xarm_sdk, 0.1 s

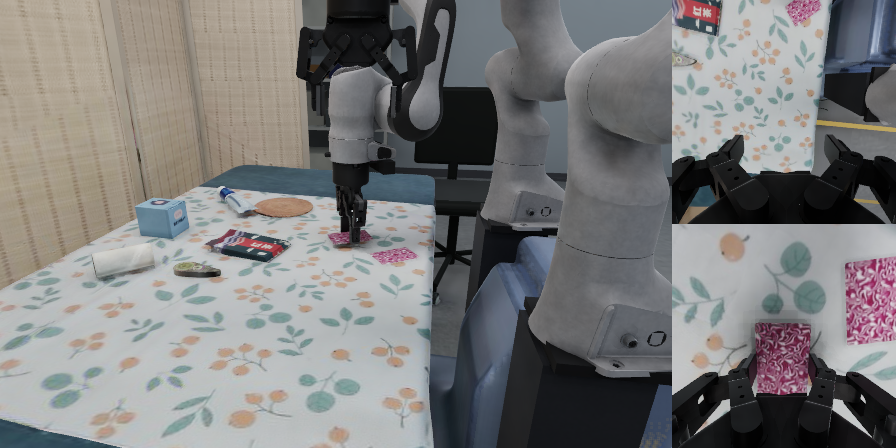R 370 -46 24, -1 0 -100, -44 90 0, 53. L 326 259 307, 0 2 -100, -100 0 0, 85. Camera 258 839 371, 15 -93 -35, -99 -16 0
right.set_servo_cartesian([369.7, -45.8, 24.2, 180.0, -0.4, -154.2])
right.set_gripper_position(526)
left.set_servo_cartesian([326.2, 259.1, 307.4, 179.9, 1.3, -89.8])
left.set_gripper_position(850)

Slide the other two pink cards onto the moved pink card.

right.set_servo_cartesian([345.0, -30.7, 27.8, 180.2, 0.1, -152.8])
right.set_gripper_position(424)
